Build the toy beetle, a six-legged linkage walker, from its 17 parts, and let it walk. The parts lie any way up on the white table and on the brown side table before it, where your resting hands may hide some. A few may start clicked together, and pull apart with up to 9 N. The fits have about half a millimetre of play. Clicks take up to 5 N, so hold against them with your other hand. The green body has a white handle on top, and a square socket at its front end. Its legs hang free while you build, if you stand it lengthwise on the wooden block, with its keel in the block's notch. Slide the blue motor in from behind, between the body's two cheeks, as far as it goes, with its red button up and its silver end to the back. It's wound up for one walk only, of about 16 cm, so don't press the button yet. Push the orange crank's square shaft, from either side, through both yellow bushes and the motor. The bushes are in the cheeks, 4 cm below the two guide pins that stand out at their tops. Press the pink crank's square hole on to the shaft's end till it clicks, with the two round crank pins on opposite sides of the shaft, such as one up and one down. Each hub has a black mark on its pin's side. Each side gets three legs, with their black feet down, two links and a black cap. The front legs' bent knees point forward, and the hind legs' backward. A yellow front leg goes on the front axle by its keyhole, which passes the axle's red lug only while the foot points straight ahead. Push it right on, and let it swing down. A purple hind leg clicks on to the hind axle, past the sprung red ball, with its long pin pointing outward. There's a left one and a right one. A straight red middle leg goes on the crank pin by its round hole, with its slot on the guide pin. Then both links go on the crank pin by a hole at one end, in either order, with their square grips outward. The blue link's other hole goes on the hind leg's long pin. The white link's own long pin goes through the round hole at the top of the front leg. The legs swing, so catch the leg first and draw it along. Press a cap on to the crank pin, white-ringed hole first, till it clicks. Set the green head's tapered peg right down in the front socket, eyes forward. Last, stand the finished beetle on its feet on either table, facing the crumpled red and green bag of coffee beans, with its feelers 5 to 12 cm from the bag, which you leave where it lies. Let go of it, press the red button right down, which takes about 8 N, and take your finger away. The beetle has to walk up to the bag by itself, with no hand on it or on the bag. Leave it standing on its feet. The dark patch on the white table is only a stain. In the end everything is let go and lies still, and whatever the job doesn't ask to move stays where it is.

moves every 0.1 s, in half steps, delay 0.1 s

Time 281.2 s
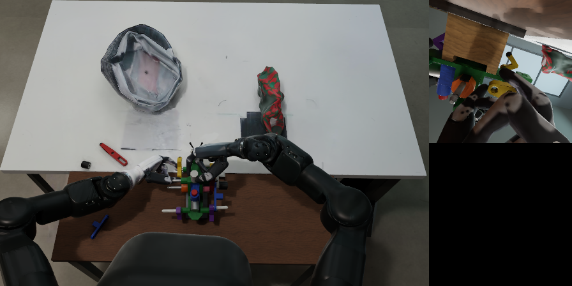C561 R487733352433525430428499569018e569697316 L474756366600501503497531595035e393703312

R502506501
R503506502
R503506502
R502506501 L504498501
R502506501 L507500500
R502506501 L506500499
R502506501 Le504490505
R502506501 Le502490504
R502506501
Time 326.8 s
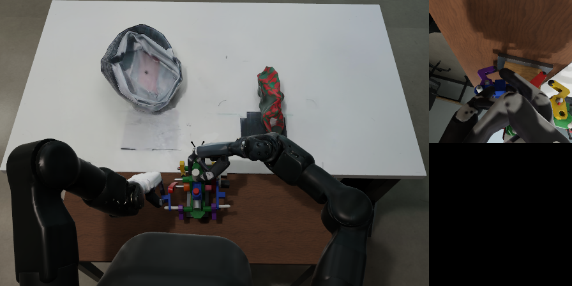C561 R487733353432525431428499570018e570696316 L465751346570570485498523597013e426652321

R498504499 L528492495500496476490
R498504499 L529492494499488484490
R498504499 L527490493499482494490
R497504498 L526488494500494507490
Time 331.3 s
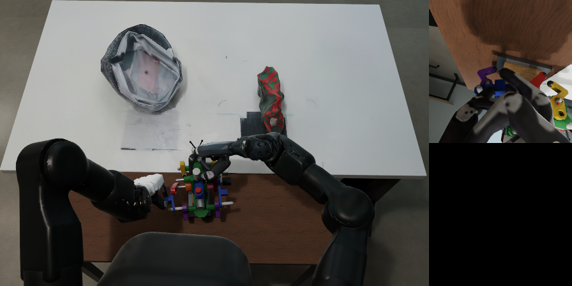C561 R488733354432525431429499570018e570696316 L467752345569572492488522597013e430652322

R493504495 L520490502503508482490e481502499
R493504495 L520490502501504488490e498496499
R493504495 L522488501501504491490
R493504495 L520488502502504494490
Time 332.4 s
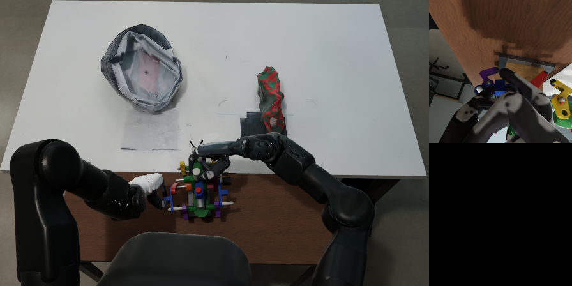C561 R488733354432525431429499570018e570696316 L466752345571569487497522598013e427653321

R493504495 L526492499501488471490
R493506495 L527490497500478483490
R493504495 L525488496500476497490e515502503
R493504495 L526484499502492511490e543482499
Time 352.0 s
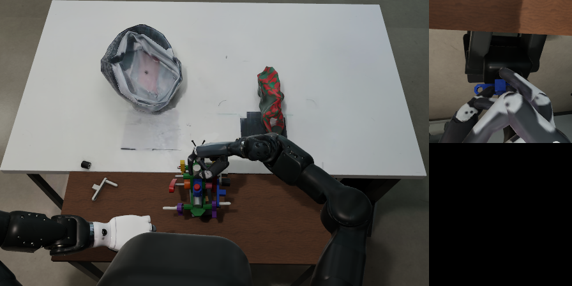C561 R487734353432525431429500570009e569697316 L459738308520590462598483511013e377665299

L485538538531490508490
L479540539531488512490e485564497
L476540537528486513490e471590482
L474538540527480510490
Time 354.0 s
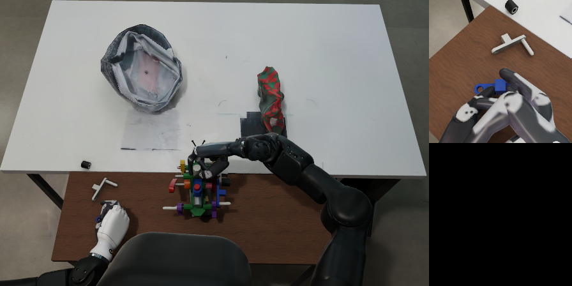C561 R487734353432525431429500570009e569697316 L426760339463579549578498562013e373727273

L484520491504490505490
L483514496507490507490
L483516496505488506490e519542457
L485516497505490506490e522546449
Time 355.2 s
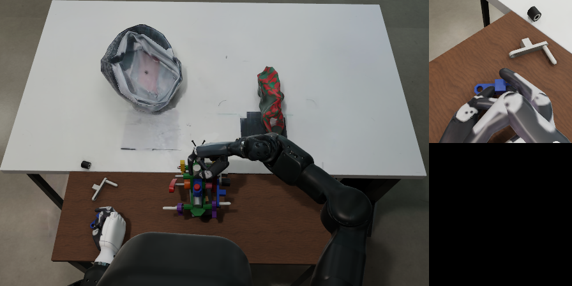C561 R487734353432525431429500570009e569697316 L420766338450571550569498572013e380742258

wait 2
L500508500500502500490
L502514501
L501516498499504502490
L503514500e509514477
L503514500e513518472
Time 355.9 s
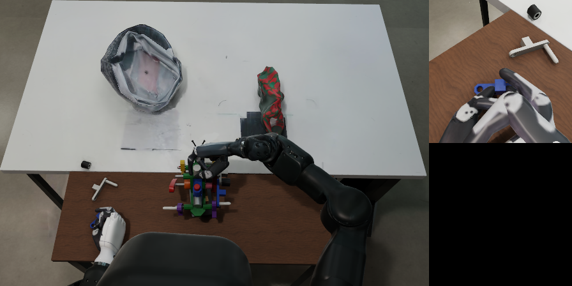C561 R487734353432525431429500570009e569697316 L420768338450570551571499571013e380743258

L498520496
L500514497500500500522
L500508497498500499522
L498506499498500499513
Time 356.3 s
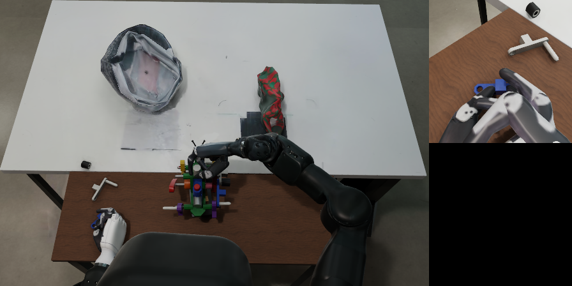C561 R487734353432525431429500570009e569697316 L420770338450570551571499570020e382745255

hold
hold
hold
hold
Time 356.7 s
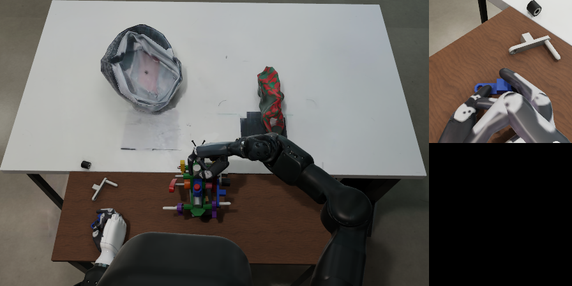C561 R487734353432525431429500570009e569697316 L420770338450570551571499570026e382745254

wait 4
R499500502499500502514
R502500501497500500505
R502500501497498500510
R499498502499498502510
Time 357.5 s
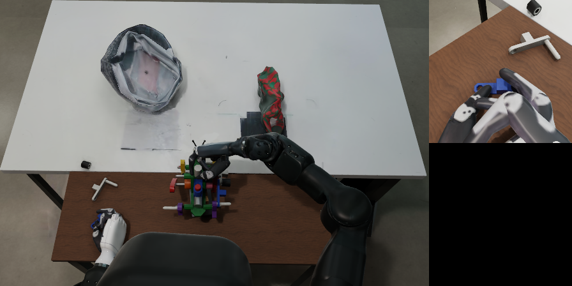C561 R488734354432524431429501571012e569697316 L420770338451570551571499570026e382745254

R498494506496498502508
R499490509494500501506
R498488513496500502508
R498486516496500502507
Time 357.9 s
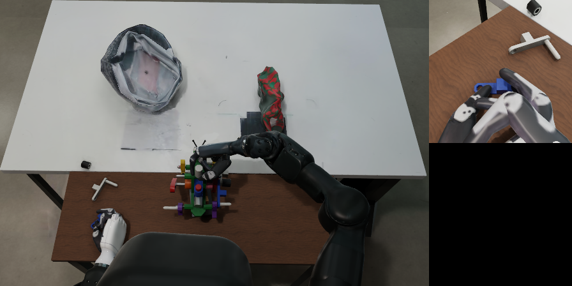C561 R489735354433522429428504570018e568697317 L420770338451570551571499570026e382745254

R498484520496500502508
R498482520499500502506
R494480518
R493480513
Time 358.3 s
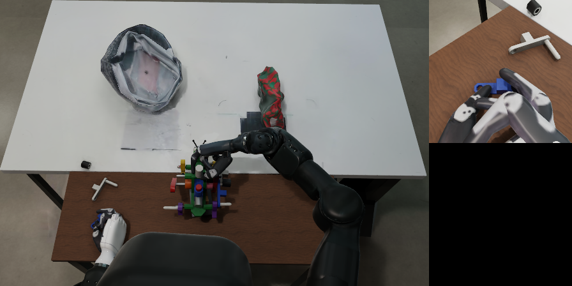C561 R490735355433519428428509569023e565697318 L420770338451570551571499570026e382745254

R493482510
R496484509
R496482509
R495488507
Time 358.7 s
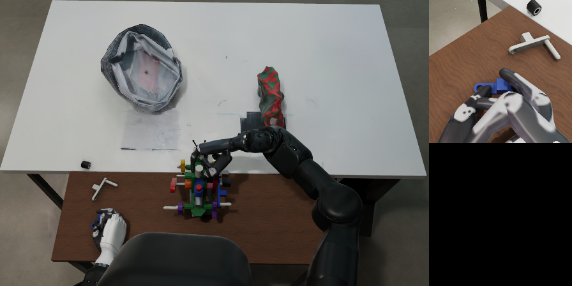C561 R489734356433520428428508569023e565697318 L420770338451570551571499570026e382745254

R497492505
R498496503
hold
hold
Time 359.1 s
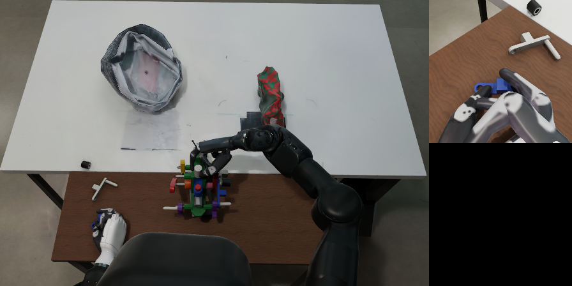C561 R489733356433520428428507569023e565696318 L420770338451570551571499570026e382745254

hold
hold
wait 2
R503496500500500503500
R503494500501498506500
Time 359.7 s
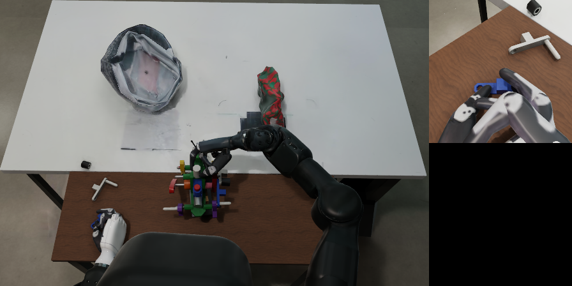C561 R489733356433519428428507569023e565696318 L420770338451570551571499570026e382745254

R504498501500498503474
R504504501498500499474
R504504501498502499484
R504504501498500499484
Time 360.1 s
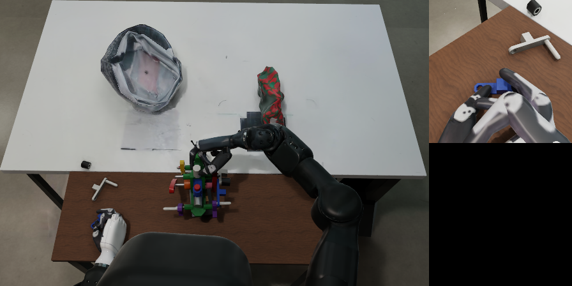C561 R489732356434519428427504568020e564696318 L420770338451570551571499570026e382745254

R504504501498500499484
R503504500
hold
hold
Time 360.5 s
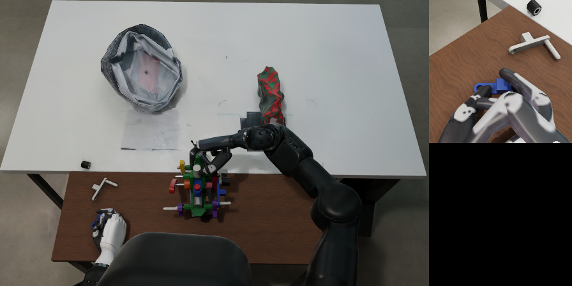C561 R489732357434518428427504568020e564696318 L420770338451570551571499570026e382745254

hold
R501498498500498500490
R501492498502496501490
R502494497503494502490
R502496497506492502490
R502496497508492503490
R501496498509492501490
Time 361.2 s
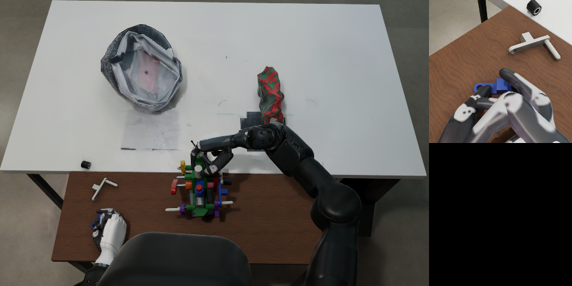C561 R490732356436520426425503566020e564697318 L420770338451570551571499570026e382745254

R501496498507492500490e496516499
R500496500506494502490e495518497
R496502499504498505490
R496506499
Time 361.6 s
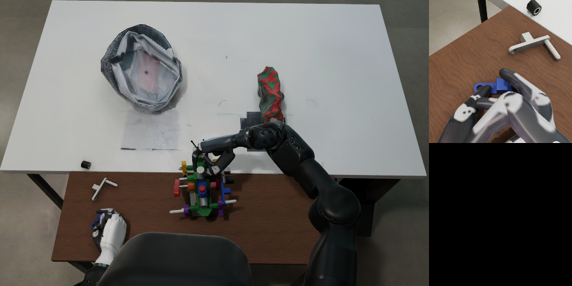C561 R491732356440523424422501562020e564698318 L420770338451570551571499570026e382745254

R494506501
R493508503
R493508503
R493506503e491514499
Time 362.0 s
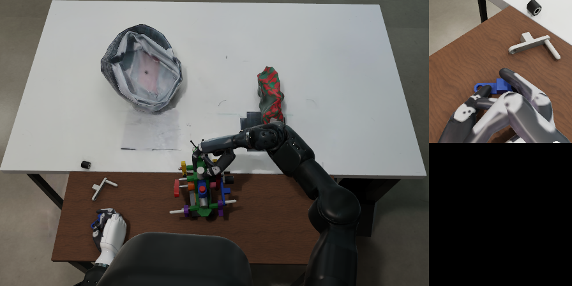C561 R491732355440523423421499561020e564699318 L420770338451570551571499570026e382745254

R493504503e491514499
R492506501
R492506501
R493504503
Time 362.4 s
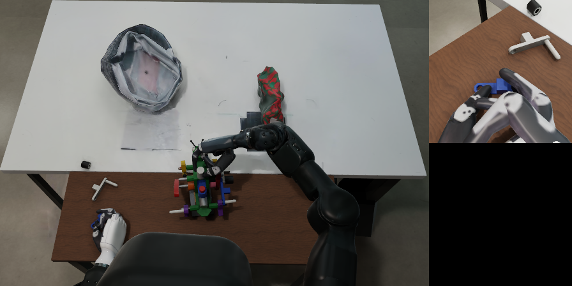C561 R491732355440523423421498561020e564701317 L420770338451570551571499570027e382745254

R493504503
R492504501
R494504501 L513480485
R496504499 L528462471
R496504499 L535462478498502486500
R498504499 L534474490494504474500
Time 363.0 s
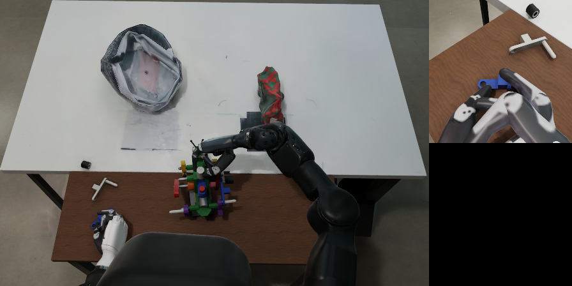C561 R491732356440523423421498561020e564701317 L423766335452571551571498570027e382745254

R498504499 L526480501493504468500
R497504500 L522482511494504464500e502502494
R499504502 L523480516495506462500e503504492
R497504500e494514498 L520480514494504461500
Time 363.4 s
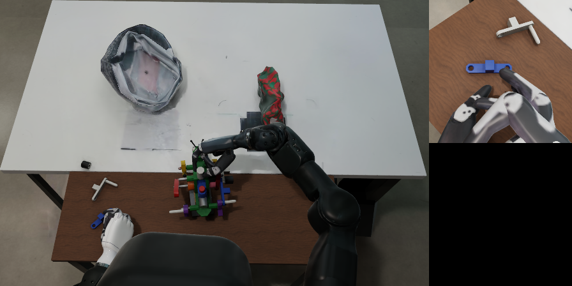C561 R491732355440523424421498562020e564701317 L429764335472584547572486568027e382745254

R498504499e494516498 L522484511494504461505
R498506499 L522482514495504462505e509508491
R497504500 L521482515495506462505e514514488
R497504500 L521484512494504461500
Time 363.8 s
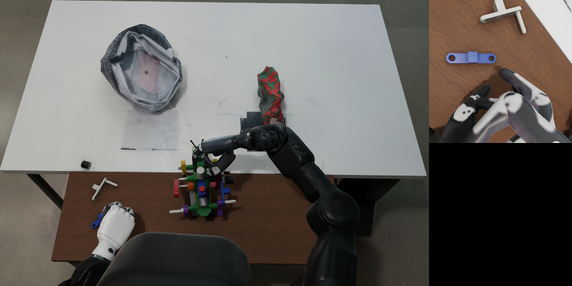C561 R491732355440523424421498562020e564702317 L434761338499591542568470567029e382745254

R498504499 L522488511492504463500
R498504499 L520486514492504463500
L518486516492504463500e523520489
L517484517494504464500e529524487
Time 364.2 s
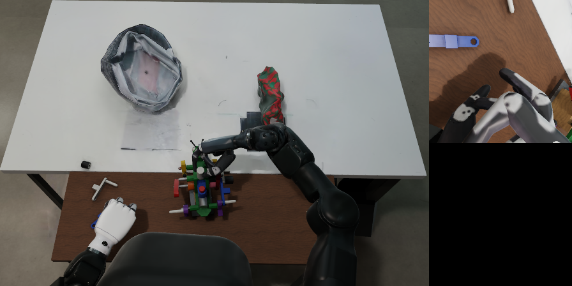C561 R491732355440523424421498562020e564702317 L439759339527590535561456567029e383746253

R497504500 L522488514494504461505
R497504500 L522492511492504463505
L520490514491504464505
L522490514492506463500
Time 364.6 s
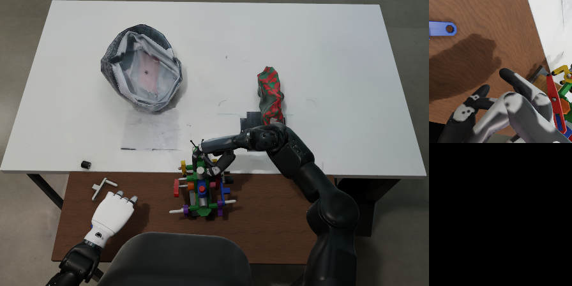C561 R491732355440523424421498562020e564702317 L444757342552581528549445568031e387749252

L521488515492506463500e523516502
L521490515492504463500e526518504
L523488516494504461500
L524490515492506463500
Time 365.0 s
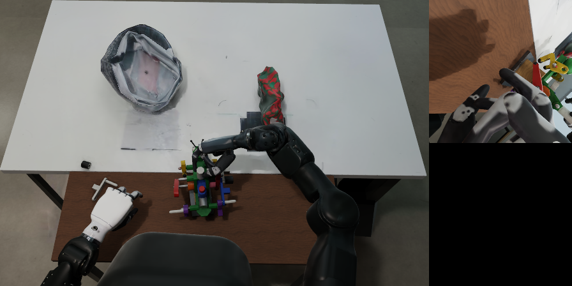C561 R491732355440523424421498562020e564702317 L448755344574565520535438570032e390752253

L524488515492506463500
L524488515492506463500
L524488515492504463500
L524488515492504463500
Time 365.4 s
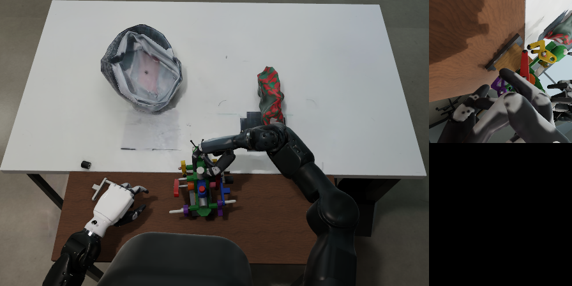C561 R491732355440523424421498562020e564702317 L453753346589543513520435573032e394754255

L527488514494506461500
L527490514494506461500
L527490514492506463500
L527488514491506461500
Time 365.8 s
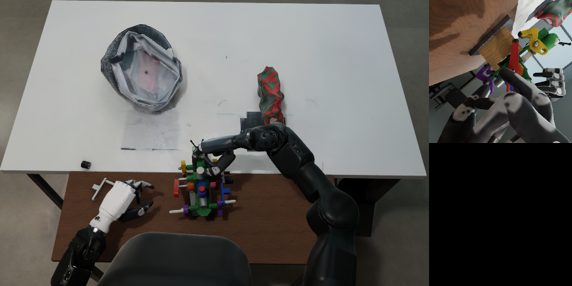C561 R491732355440523424421498562020e564702317 L457752349598517508505436577032e399756257

L527488514493504465500e518504520
L526490511495504472500e513502519
Re494512498 L521496505498504486500
Re494512498 L518496503
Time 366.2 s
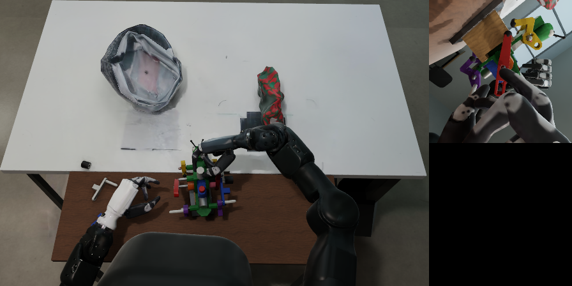C561 R491732355440523424421498562020e564703317 L461750351600496505493441580032e403758260

R498504499 L520494500
L520496500
L519494501e495496511
L519494501e493494513
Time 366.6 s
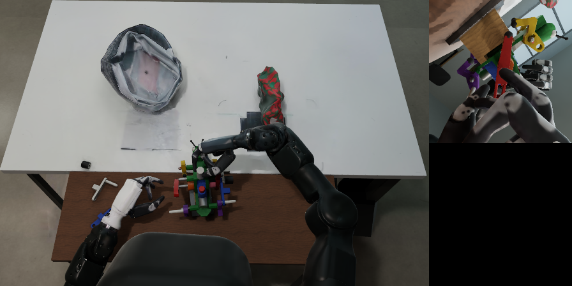C561 R491732355440523424421498562020e564704317 L464750352600494505492441581032e405758260

R500504500 L521494498
R500504500 L512494501
R500504500 L507496500
L503496500
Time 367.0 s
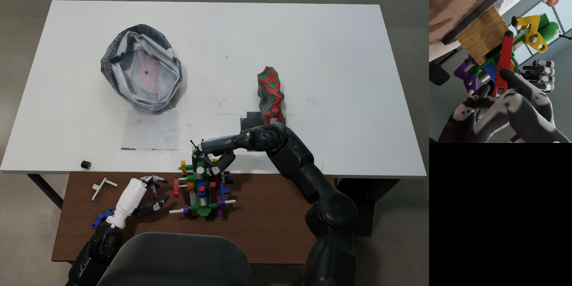C561 R491732355440523424421498562020e564704317 L467750352600494505492441581032e405758262

L503496500
L503496500
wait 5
Le475486511
Le453472525
Le441462534
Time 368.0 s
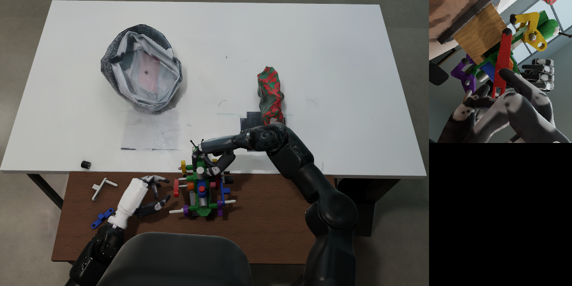C561 R491732355440523424421498562020e564704317 L468749352600493505491441580032e403757263

R498504499 Le442456540
Le444450544
L498506499e445444549
R499504502 L494506501e446438555
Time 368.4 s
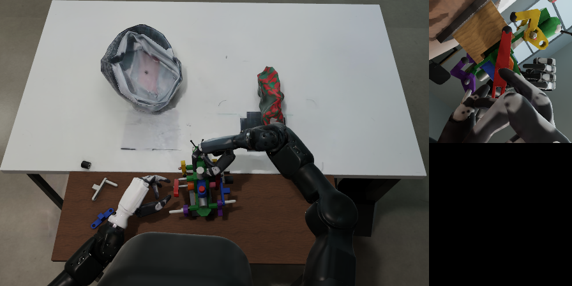C561 R491732355439523424421498562020e564704317 L469749351600493504493440580032e395750270

R499504502 L492506501e451434558
L489506502e456432562
L489508502e463430565
L489508502e471428568
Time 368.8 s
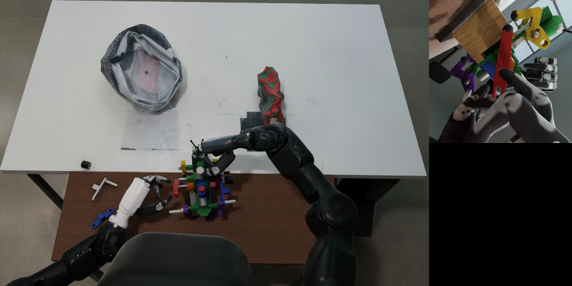C561 R491732355439523424421498562020e564704317 L469749351600492503493440580032e388741278

L488506503e480426569
L488506503e486424571
L488504503
L488504503
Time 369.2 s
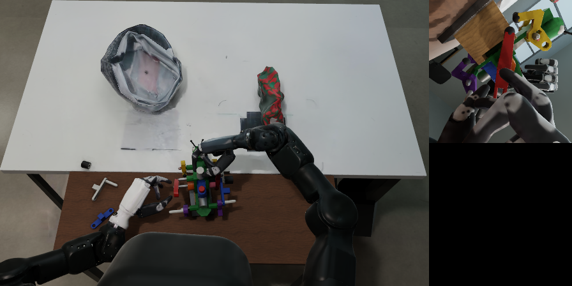C561 R491732355439523424421498562020e564704317 L469749351600494503494440580032e385733287

L488504503e496470526
L493504500e498476523
hold
L496500502
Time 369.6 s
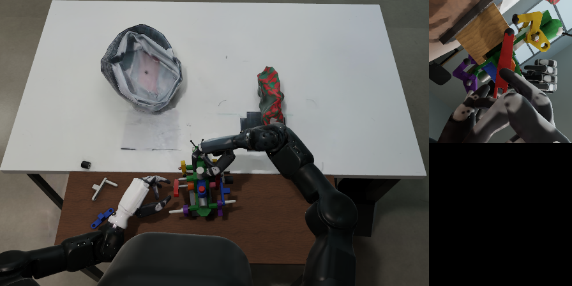C561 R491732355439523424421498562020e564704317 L468749351600494504493441580032e385729290

L497502500
hold
hold
hold
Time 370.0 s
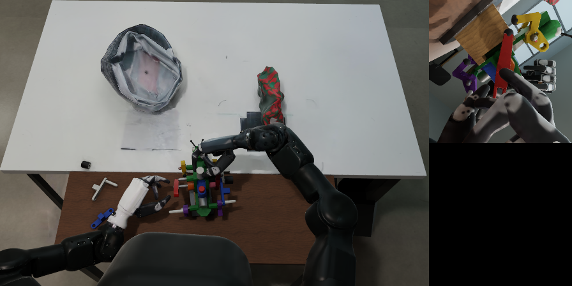C561 R491732355440523424421498562020e564704317 L468750352600494504493441580032e385728291

hold
L507502497500502500500
L514502498
L511502498502502501500
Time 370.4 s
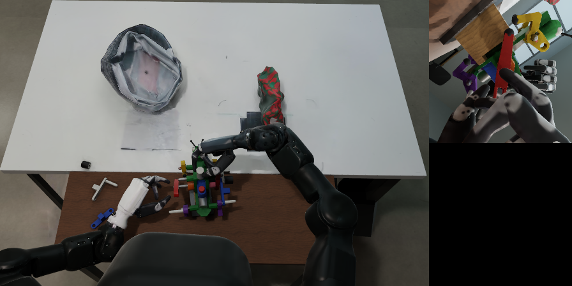C561 R491732355440523424421498562020e564704317 L468750351600494504493441580032e385728291

L513500499
L516502499e509518491
L513502499e508520489
L511504498
